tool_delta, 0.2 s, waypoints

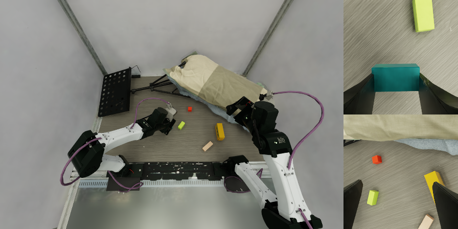R 292 581 342, 6 47 88, 82 47 -31, 87. L -46 772 357, 47 72 51, 74 -1 -67, 50. Camera 854, -3 87 49, 100 3 0

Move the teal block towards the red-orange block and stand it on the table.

R500500500 L499453526529501472458
